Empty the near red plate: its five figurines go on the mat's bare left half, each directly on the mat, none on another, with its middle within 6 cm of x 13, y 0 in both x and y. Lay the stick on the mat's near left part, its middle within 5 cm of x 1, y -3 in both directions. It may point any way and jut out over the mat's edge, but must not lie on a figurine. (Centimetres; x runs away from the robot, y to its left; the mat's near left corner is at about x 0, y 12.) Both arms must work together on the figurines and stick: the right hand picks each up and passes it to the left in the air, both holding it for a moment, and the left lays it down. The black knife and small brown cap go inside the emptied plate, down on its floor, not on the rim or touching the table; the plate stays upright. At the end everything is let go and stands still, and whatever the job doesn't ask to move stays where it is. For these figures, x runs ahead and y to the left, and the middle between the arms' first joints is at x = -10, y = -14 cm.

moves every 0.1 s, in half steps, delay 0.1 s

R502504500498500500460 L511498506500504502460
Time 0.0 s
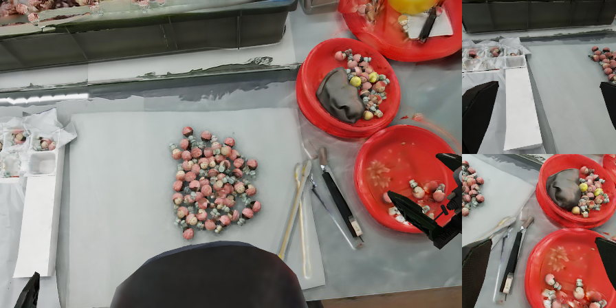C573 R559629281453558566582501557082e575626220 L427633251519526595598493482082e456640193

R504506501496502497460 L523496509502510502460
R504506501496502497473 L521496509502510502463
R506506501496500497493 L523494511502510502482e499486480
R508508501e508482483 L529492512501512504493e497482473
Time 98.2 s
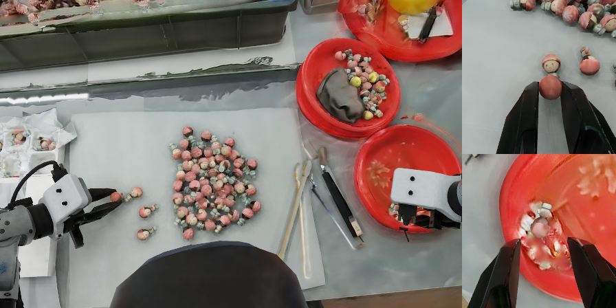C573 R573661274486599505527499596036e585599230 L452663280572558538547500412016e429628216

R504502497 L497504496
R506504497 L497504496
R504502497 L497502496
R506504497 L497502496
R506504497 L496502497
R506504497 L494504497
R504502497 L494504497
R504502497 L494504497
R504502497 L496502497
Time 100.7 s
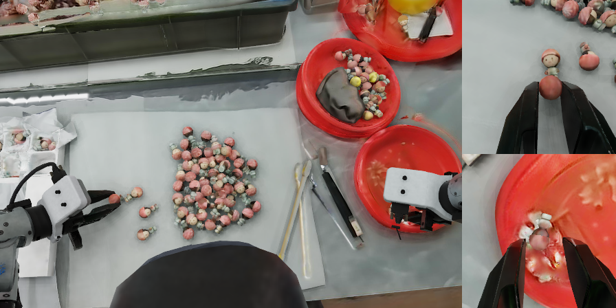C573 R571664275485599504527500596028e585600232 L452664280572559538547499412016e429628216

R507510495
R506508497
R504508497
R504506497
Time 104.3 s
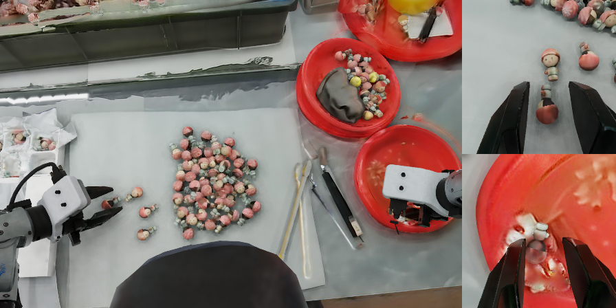C573 R573668277484599504528500596028e584602234 L452664280572559538547499412031e429628216

R506504497499502496472
R506504497499502496485
R506504497498500498490
R506504497498500498490
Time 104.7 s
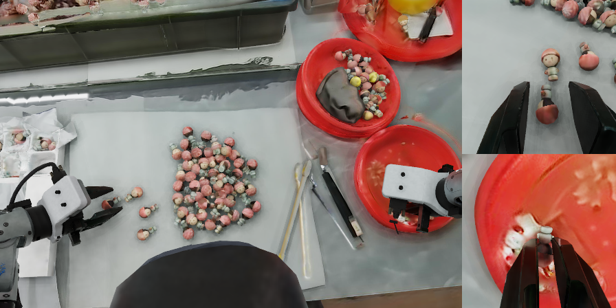C573 R573668277484599504529500596010e584603234 L452664280572559538547499412031e429628216

R507504495498500498490
R503492496 L504488501
R500482498 L506478501
R484462502501496504490 L522458503502504498500
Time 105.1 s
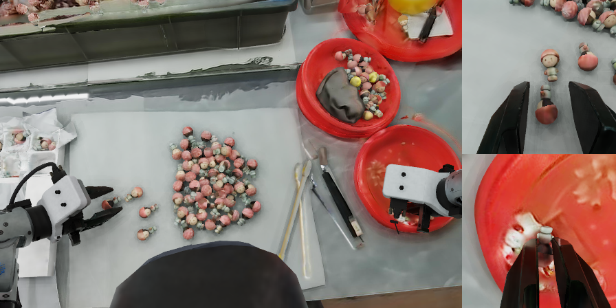C573 R573667277485599504529500596010e584602234 L452663279572559537547498412031e429627216

R467448508505492511490 L537446507506506497500
R444442513508486517490 L559440508511512495500
R429442519511482524490 L573440512513514496500
R421444518511480526490 L581442511513514496500
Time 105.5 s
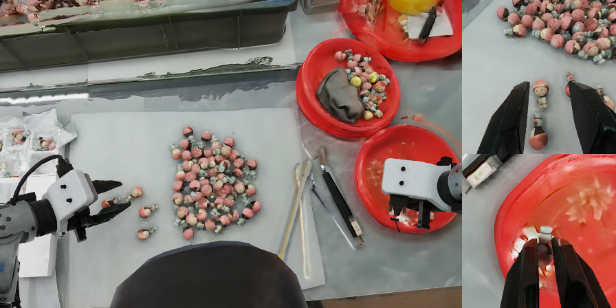C573 R566659278477597506523500597010e585600233 L459654281574556536543501410031e428625216

R419446518513480526490 L584446507513516496500
R417448515512480528490 L586448505511516495500
R420448514512480528491 L586450507511516495500
R420448514510480528491 L586452505511516495500
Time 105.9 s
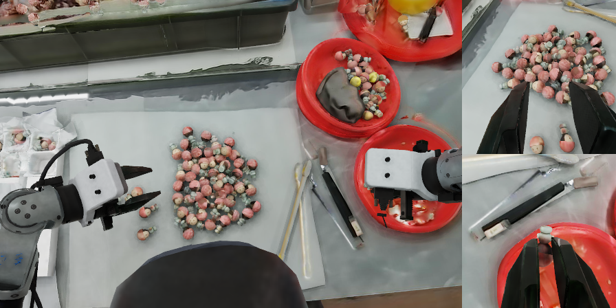C573 R552649282461591510512494599009e584600235 L473644283579551534534509406031e428625222

R418448513512478528491 L584454505509516495500
R418452511510478528491 L584454505509516495500
R420456508510478528491 L582456505509514495500e532512567
R420456508510476528491 L582458505509514495500e538510567
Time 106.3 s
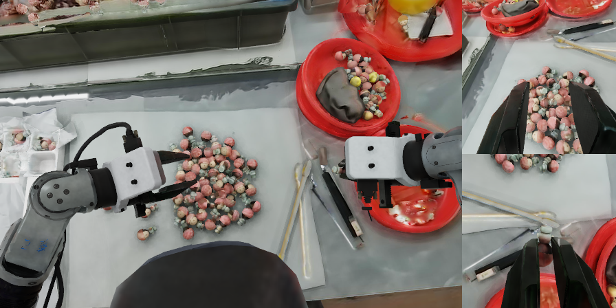C573 R537639285444582512500486599009e584601239 L488634285584546530525515404031e431626232

R420456508512476530491 L580456506510514497500
R424458510512476528491 L573458510512512500500
R428462511510478528491 L574460508510512499500
R447474507508484519491 L558472506506510499500
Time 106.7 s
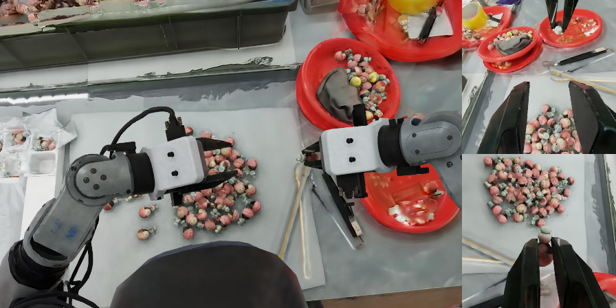C573 R523630287428569509488475596009e582603245 L502625286588541525517522404031e437627244

R463486503502490514491 L539482507504506501500
R484496502499494506491 L519494507
R494498503 L510496503
L504498503
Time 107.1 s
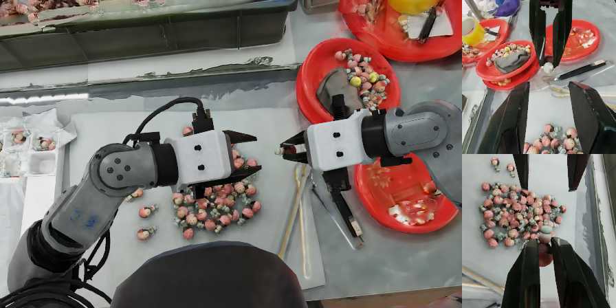C573 R516627288422563506484471594009e580605250 L508622287589540522513524404031e441625249

L504498503
L504498503
L504496503
L504496503
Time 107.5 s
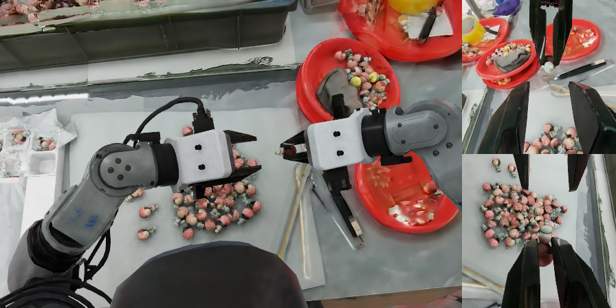C573 R516627288422563505483472595009e580605250 L508622287589540522514524404031e441625250

L504496503
L504496503
L504496503
L502498502
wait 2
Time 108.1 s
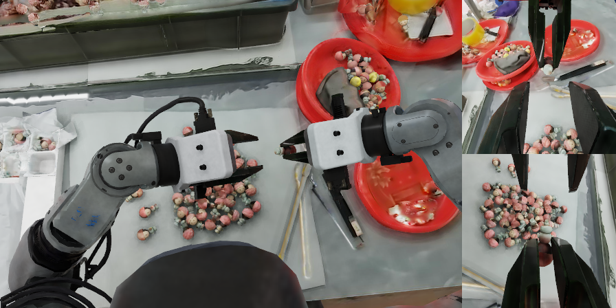C573 R516627288422563505483472595009e580605250 L509621287589540522513524404031e442625250

hold
L506502503500500500493
L510506503500500500493
L510506503500500500495
L508504503
L510504503
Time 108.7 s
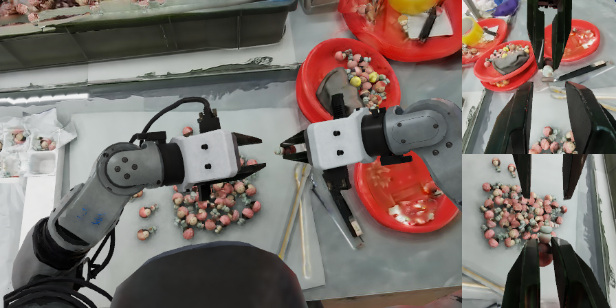C573 R516627288422563505483472595009e580605250 L510622287589540522513523404025e443625250

L512504504
L512504504
L510504503
L510504503
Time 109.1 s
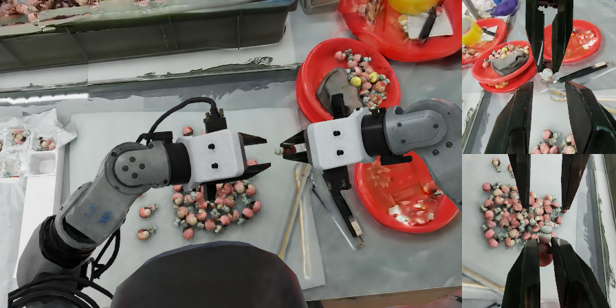C573 R516627288422563505483472595009e580605250 L512623287589540522513523404025e444626251

L508502503
L508502503
L508502503
L510502503
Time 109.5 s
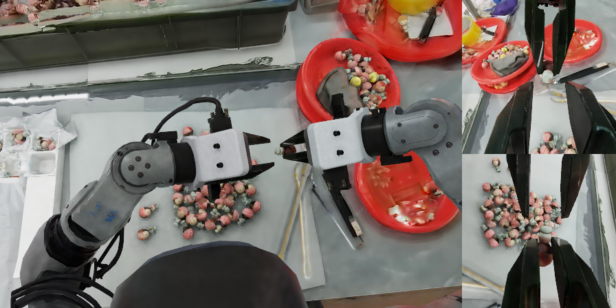C573 R516627288422563505483472595009e580605250 L513624288589540522513523404025e445626251

L510502503
L510502503
L508500501
L508500501
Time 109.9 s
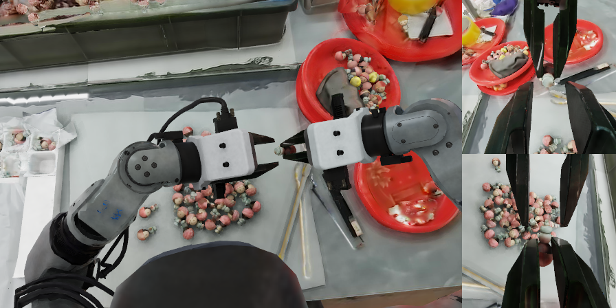C573 R516627288422563505483472595009e580605250 L514625288589540522513523404025e446627252

L508500503
L506500503
hold
hold
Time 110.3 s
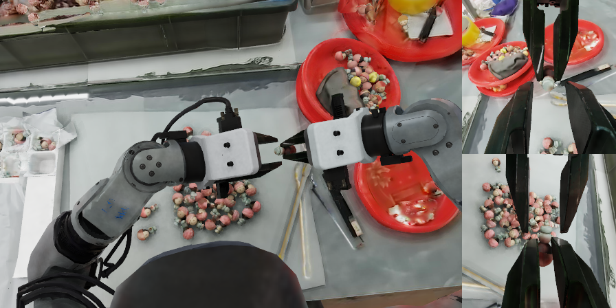C573 R516627288422563505483472595009e580605250 L515626288589541522513523404025e446627252

hold
L502498500502500498475
L500498500502500500475
L500500500502500500488
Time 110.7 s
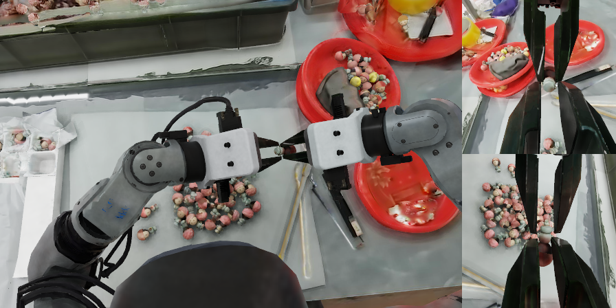C573 R516627288422563505483472595009e580605250 L515625289589540522513524404010e446627252

L500500498500500500493
L500500498500500500493
L500500498500500500493
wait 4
R500500500500502500521
R500500498500502500521
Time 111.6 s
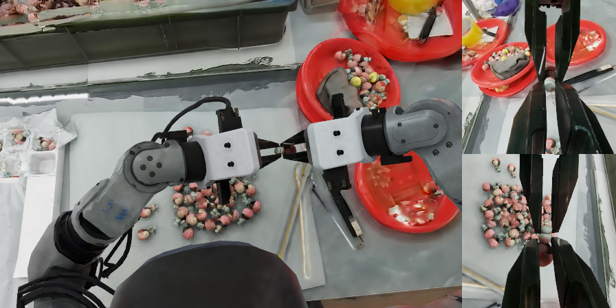C573 R516627288422563505483472595011e580605250 L515625289589540523514524404008e446627252

R500500500500502500516
hold
hold
hold
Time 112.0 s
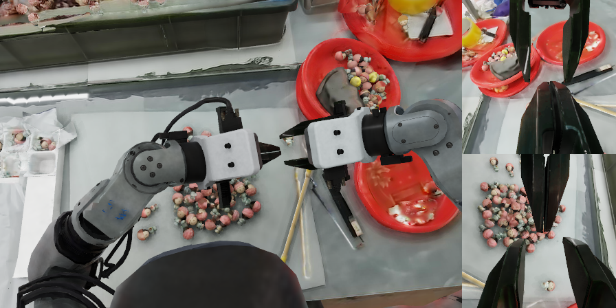C573 R517627289422563506485472595028e580605250 L516625289589540523513524404000e446627252

hold
hold
hold
hold
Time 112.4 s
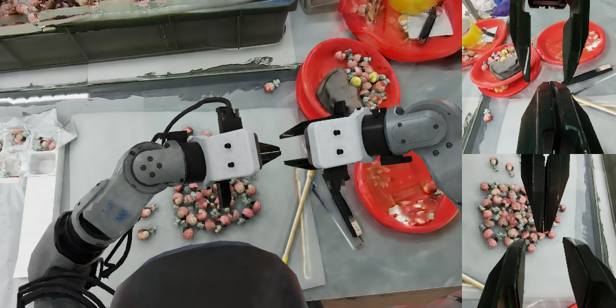C573 R517627289422563506485472595028e580605250 L516625289589540523513524404000e446627252

hold
hold
R505502509500502500521 L500500500500500500532
R510502517498504502521 L498500500500500500532
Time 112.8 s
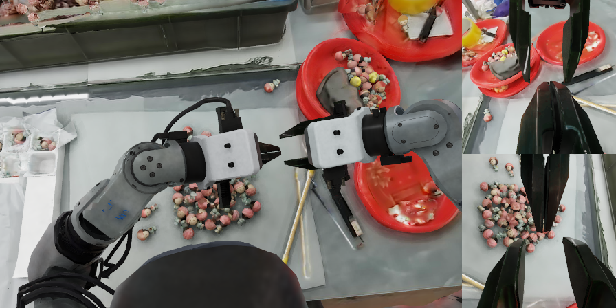C573 R517627289422563506485472595033e580605250 L516625289589540523514524404004e446627252

R512506528496516503500 L496502499500500500524
R512512532493526507491 L494504497500500500506
R507510523493520505491 L496502497
R504510519493526507494 L494500497
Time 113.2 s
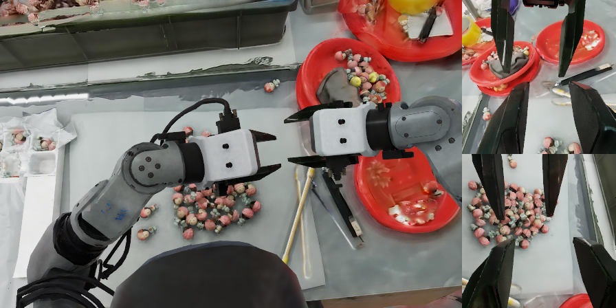C573 R518628293422562512494474596043e580606250 L515626288589540522514524404031e446627251

R500510518491534509500 L492500499498500500500
R496514518487542510500 L488504498
R496514518487544510500 L488504496
R498518518485544510500 L484506496498498502500
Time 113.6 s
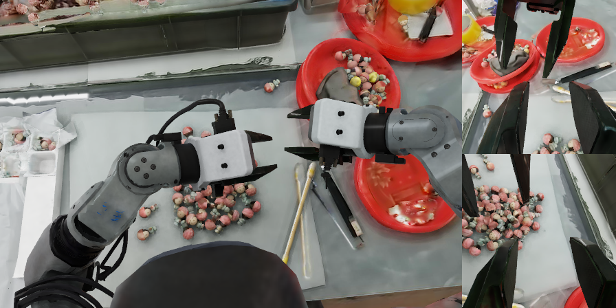C573 R518630296423559525516480597040e580608248 L513626288589540523514523404031e445627250

R498520516485544510500 L485504494
R498518518485542508500 L483506494496498499500
R498518516485542508500 L481508493
R498518516485540506500 L479508491496500499500
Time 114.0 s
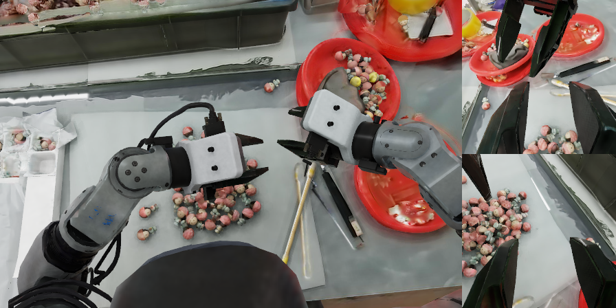C573 R518633300428557540542490590040e578613249 L510628288588541523516521404031e443628248

R498520514485540506500 L477508493496500501500
R500518516485538504500 L477508491
R500520514485538504500 L477508491496500499500
R500522514485538504500e459542521 L477508491496498499500
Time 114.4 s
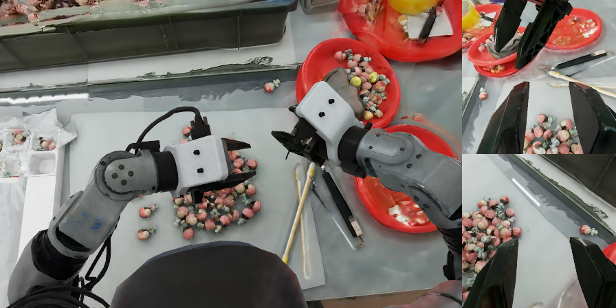C573 R517636303437558552563499578040e574619252 L506630287588542523516519403031e440628245

R500524514485538504500 L477506493
R500522514486536502500 L475508493496500499500
R498520514486534502500 L475508491496500499500
R498520512484532502500e486504512 L475508491496498499500
